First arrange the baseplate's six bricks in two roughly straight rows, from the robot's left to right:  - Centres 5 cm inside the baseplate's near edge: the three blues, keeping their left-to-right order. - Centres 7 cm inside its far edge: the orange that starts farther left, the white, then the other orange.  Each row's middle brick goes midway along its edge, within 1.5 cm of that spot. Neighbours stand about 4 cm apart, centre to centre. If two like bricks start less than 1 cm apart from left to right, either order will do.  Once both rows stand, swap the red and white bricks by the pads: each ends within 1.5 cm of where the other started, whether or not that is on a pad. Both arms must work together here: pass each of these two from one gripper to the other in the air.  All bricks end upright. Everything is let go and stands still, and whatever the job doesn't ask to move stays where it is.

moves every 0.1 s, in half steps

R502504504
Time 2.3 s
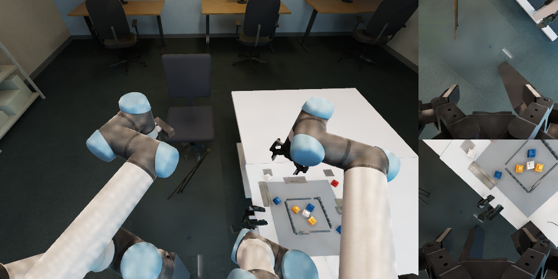C550 R571656352497600499572501431085 L448654354502600499573498431085

R509518515
R520540527500504500500
R534566540
R541588549500508500500
R549608553498508500500
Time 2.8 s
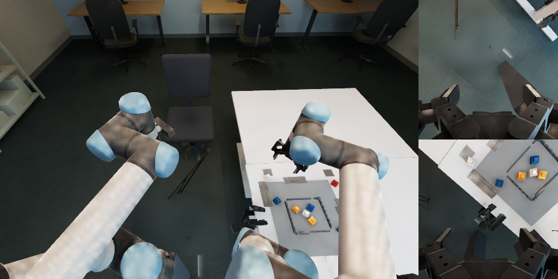C550 R578667361498600500570501429085 L448654354502600499573498431085

R551626551498510500500
R553640547498510500500
R552650537500512500500
R548656527498512500500
R543658513498512500500
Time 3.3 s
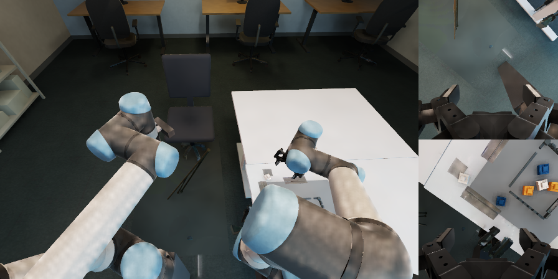C550 R589698371499600500564501423085 L448654354502600499573498431085

R536656500498512500500
R531650486500512500500
R522642475498512500500
R514630469498510500500
R506616462498510500500
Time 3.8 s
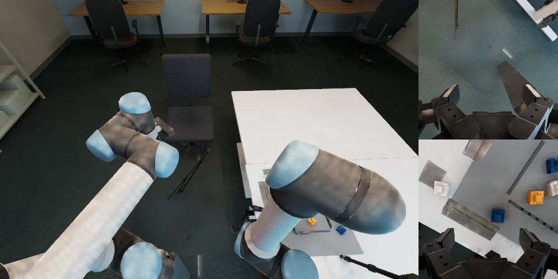C550 R595727369499600500558501418085 L448654354502600499573498431085

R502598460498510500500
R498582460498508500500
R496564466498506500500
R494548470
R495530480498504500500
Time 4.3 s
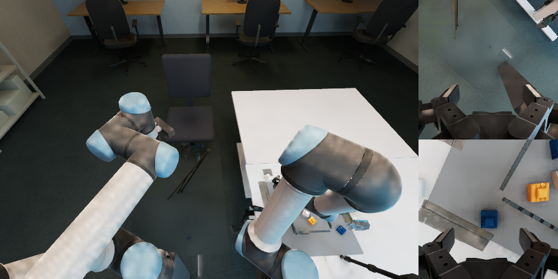C550 R596744362500600501553500415085 L448654354502600499573498431085

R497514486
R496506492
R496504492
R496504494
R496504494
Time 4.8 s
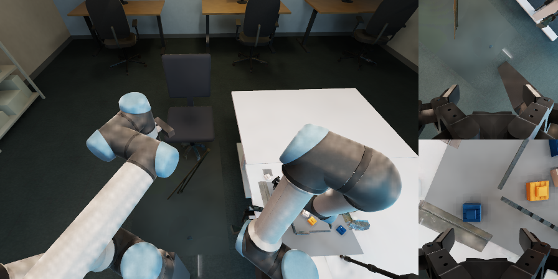C550 R596745361500600500552500415085 L448654354502600499573498431085

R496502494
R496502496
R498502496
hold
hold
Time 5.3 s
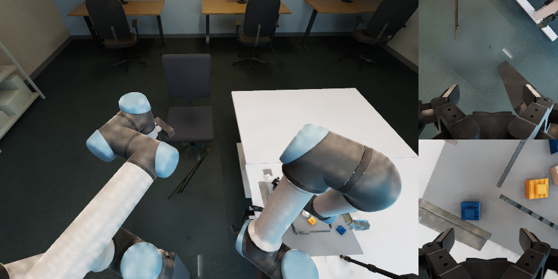C550 R595746360500600500552500415085 L448654354502600499573498431085

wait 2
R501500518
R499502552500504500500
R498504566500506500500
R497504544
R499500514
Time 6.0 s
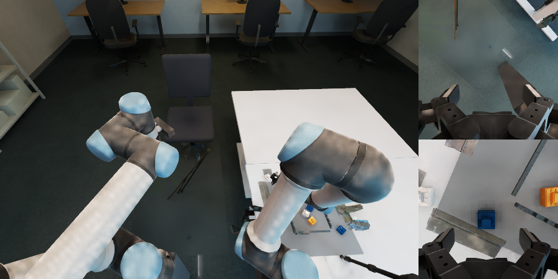C550 R595746369500600500550500413085 L448654354502600499573498431085

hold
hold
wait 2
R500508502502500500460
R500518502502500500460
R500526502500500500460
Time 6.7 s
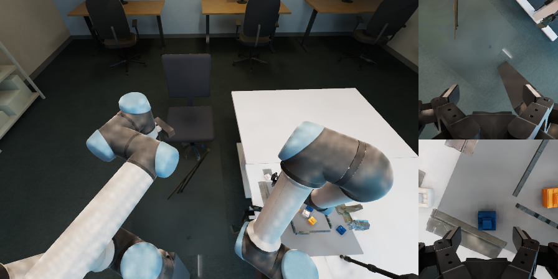C550 R595748369500600500550500413061 L448654354502600499573498431085

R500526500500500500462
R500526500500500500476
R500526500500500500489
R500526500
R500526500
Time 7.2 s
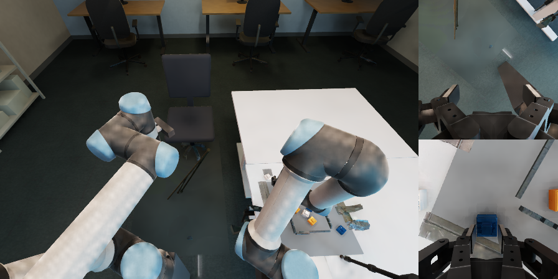C550 R595753369500600500550500413030 L448654354502600499573498431085

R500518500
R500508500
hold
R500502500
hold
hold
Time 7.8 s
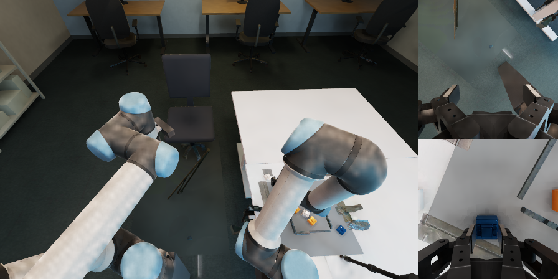C550 R595755369500600500550500413030 L448654354502600499573498431085

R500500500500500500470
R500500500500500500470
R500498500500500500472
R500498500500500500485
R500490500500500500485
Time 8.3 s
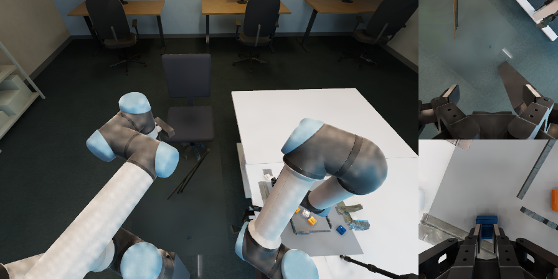C550 R595755369500600500550500413015 L448654354502600499573498431085

R500482500500500500485
R500458502
R500442500
R509436487500516500490
R516442471500532500490
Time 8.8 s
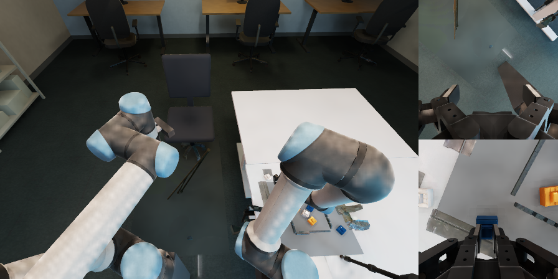C550 R596745368500600500546500411015 L448654354502600499573498431085

R514466475500528500490
R505484488502512500490
hold
hold
hold
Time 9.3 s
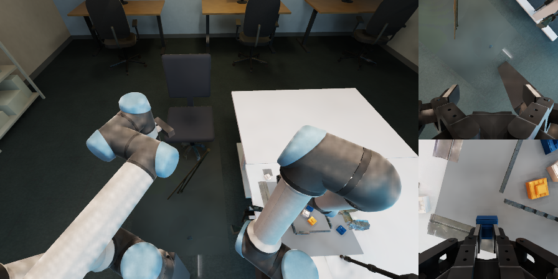C550 R597742365500600500538500407015 L448654354502600499573498431085

hold
R506500494
R525502479500504500490
R553504457500508500490
R574506430500514500490
R590506409500516500490
R593506389500518500490
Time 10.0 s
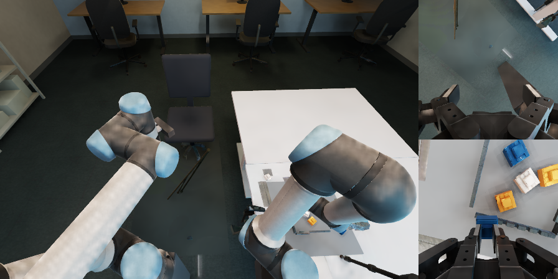C550 R611743352500600500530500405015 L448654354502600499573498431085

R590506375500518500490
R578504364500520500490
R564504364500522500490
R548504367500522500490
R531504378500520500490
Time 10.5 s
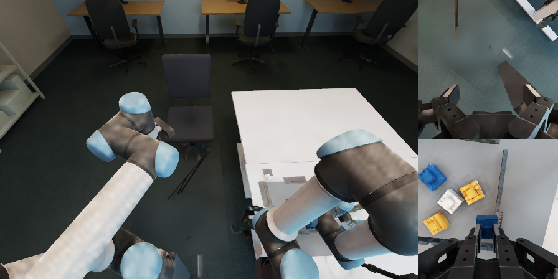C550 R626744322500600500514500401015 L448654354502600499573498431085

R518502393500516500490
R509500412500514498490
R504500434500510498490
R503500458500508500490
R501500482
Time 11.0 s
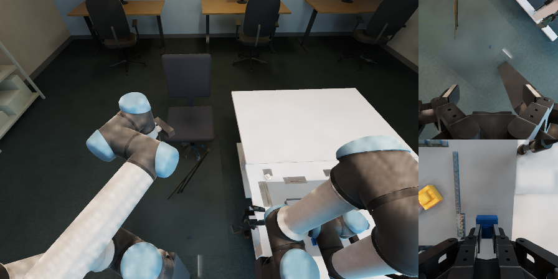C550 R628745306500600500505500400015 L448654354502600499573498431085

R500500496
hold
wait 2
R500510500
R500520500
R498528500
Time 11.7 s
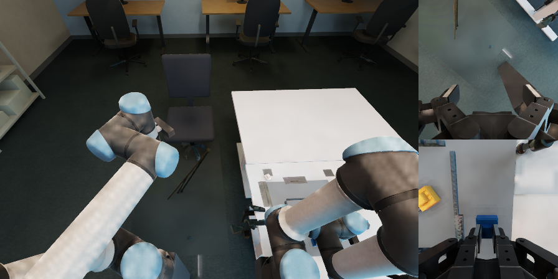C550 R628747306500600500504500400015 L448654354502600499573498431085

R498528500
R498528500
R498528500
R496528500
R496528500
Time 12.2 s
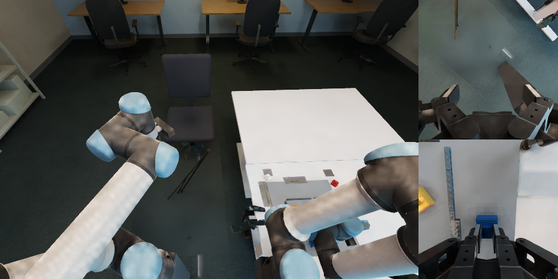C550 R628753306500600500504500400015 L448654354502600499573498431085

R498520500
R498510500
hold
hold
hold
R500502500500498500515
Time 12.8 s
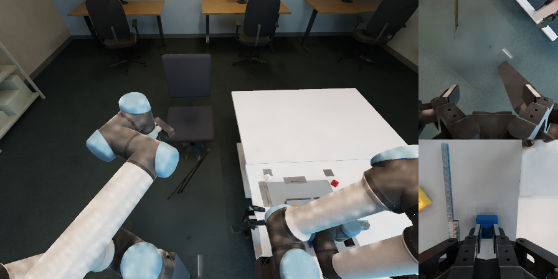C550 R627754306500600500505500400015 L448654354502600499573498431085

R500500500500498500515
R500500500500500500515
R500498500500500500508
R500488500
R500478500
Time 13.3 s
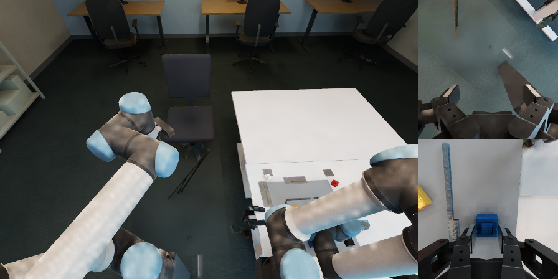C550 R627753306500600500505500400030 L448654354502600499573498431085

R505460516500484500500
R510450535500468500500
R510462531500472498500
R505482514500488498500
hold
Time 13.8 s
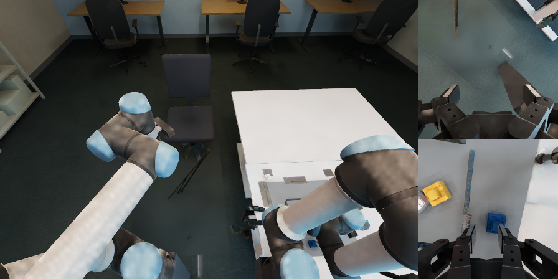C550 R628747310500600500519500402030 L448654354502600499573498431085

hold
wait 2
R511502513500492500500
R535506552500470500500
R560510608500440500500
R566512662500418500500
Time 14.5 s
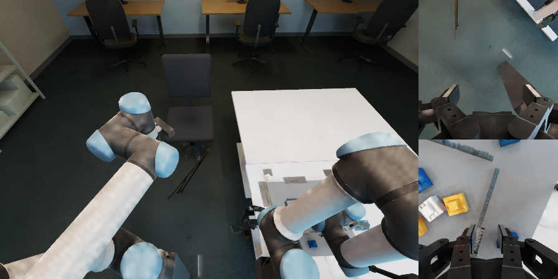C550 R635748322500600500541500409030 L448654354502600499573498431085

R551514689500412500500
R525514684500422500500
R506510633500446500500
R498506566500474500500
R499502516500492500500
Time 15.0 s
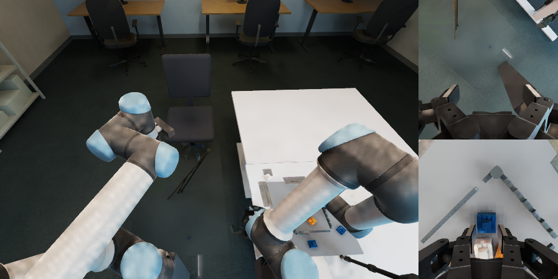C550 R640749352500600500576500435030 L448654354502600499573498431085

hold
hold
hold
hold
R498512500
R498522500
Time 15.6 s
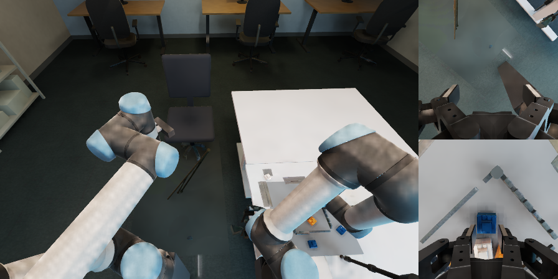C550 R640750352501600500576500436030 L448654354502600499573498431085

R498532500
R500530500
R500520500
R500510500
hold
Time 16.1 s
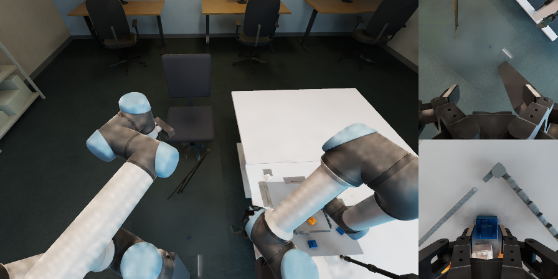C550 R640755352500600500576500436030 L448654354502600499573498431085

hold
hold
hold
R500500500500500500470
R500500500500500500470
R500500500500500500472
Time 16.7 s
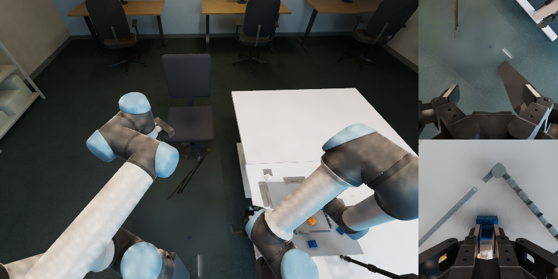C550 R640755352500600500576500436015 L448655354502600499573498431085

R500498500500500500485
R500490500500500502485
R500482500500500502485
R500458500
R502440502
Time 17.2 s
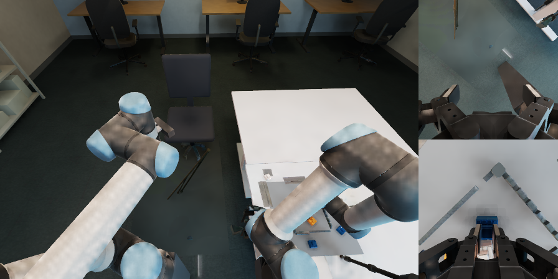C550 R640751352499600500577501436015 L448655354502600499573498431085

R501434486500516498490
R500442468500532498490
R500466472500530498490
R501484486500514500490
hold
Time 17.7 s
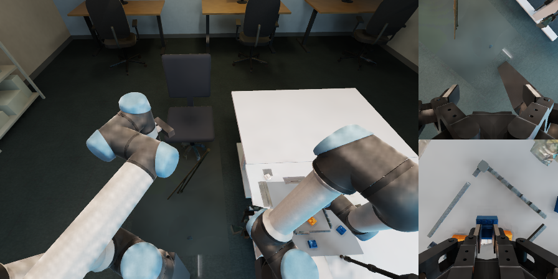C550 R640742348500600500567500425015 L448655354502600499573498431085

hold
hold
hold
R505500480500508500490
R514504427500530500490
R516508361500560500490
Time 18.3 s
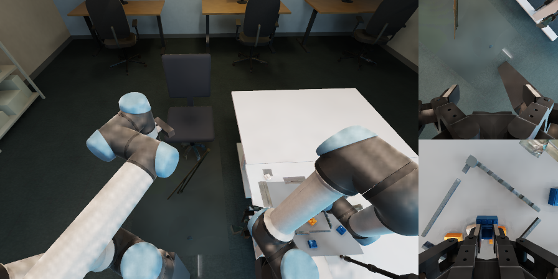C550 R641743340500600500558500419015 L448655354502600499573498431085

R507510316500582500490
R487510315500588500490
R471508344500578500490
R472504398500554498490
R483500455500526498490
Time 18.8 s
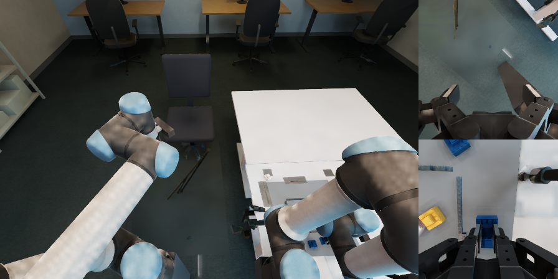C550 R638745307500600500507500400015 L448655354502600499573498431085

R495500490500508500490
hold
hold
hold
hold
R500510500
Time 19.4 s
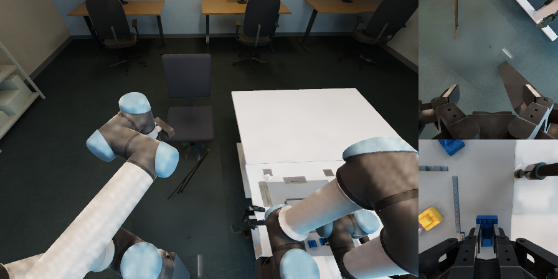C550 R638745306500600500504500400015 L448655354502600499573498431085

R500520500
R500528500
R498528500
R498528500
R496528500
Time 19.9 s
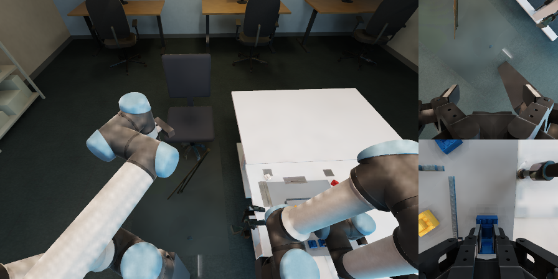C550 R638750306500600500504500400015 L448655354502600499573498431085

R498528500
R498528500
R498520500
R498510500
hold
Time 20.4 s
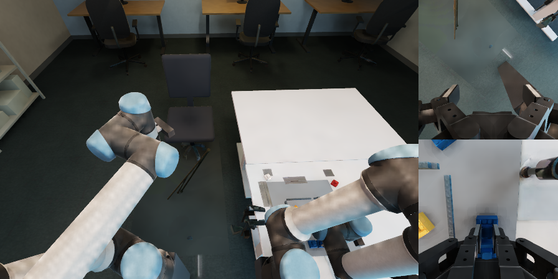C550 R638754306500600500504500400015 L448655354502600499573498431085

hold
hold
R498502500500500500515
R498502500500500500515
R500500500500500500515
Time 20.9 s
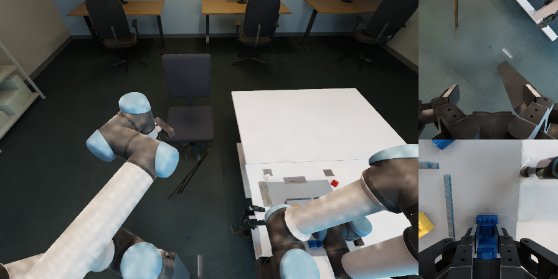C550 R638754306500600500504500400026 L448655354502600499573498431085

R500498500500500500508
R500488500
R500478500
R516460507495490512500
R531450516493480524500
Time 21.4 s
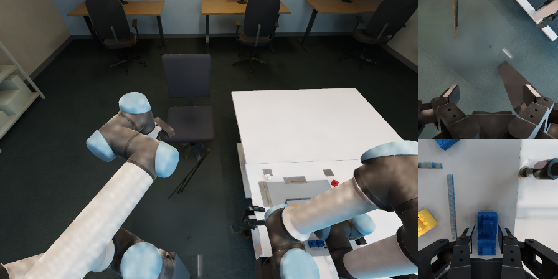C550 R638751307498600499505500400030 L448655354502600499573498431085

R529460514493482520500
R514482507498492508500
hold
hold
hold
R504500508500496504500
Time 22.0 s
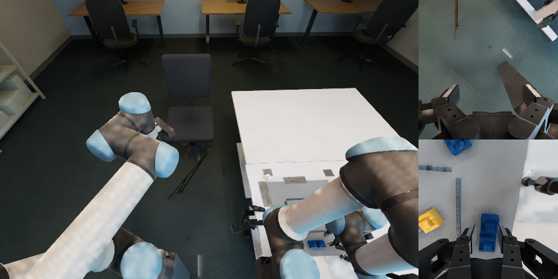C550 R641747308489599496513497401030 L448655354502600499573498431085

R508506529497488512500
R513510555493480524500
R513510577488472533500
R509502587486470535500
R501498580488472531500
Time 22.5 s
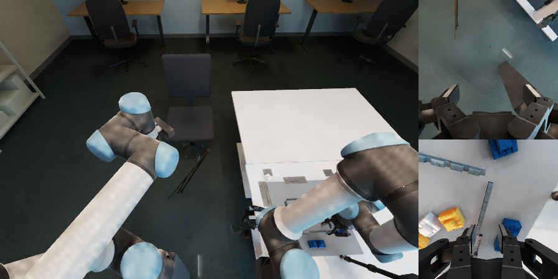C550 R643748322471595486531495405030 L448655354502600499573498431085

R497496556491482521500
R496498526495492512500
R500500506
hold
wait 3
R512502499498496502500
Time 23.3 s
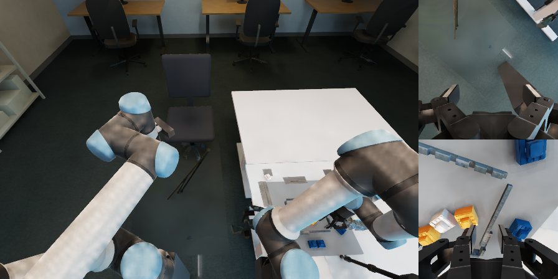C550 R643747327465592481537495407030 L448655354502600499573498431085

R546504495493488512500
R587506489489478523500
R617506483488472533500
R621506479488470535500
R607504478492472534500
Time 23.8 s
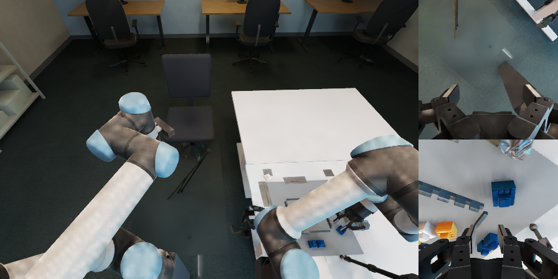C550 R664748324452581467553497415030 L448655354502600499573498431085

R571502482495480524500
R533500490497492512500
R508500496
hold
hold
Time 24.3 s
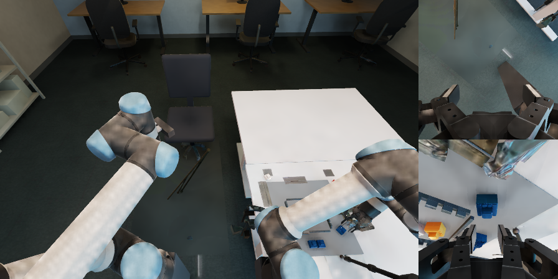C550 R670749323448577462558500419030 L448655354502600499573498431085

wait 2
R500512500
R500522500
R500530500
R500528500
R500518500
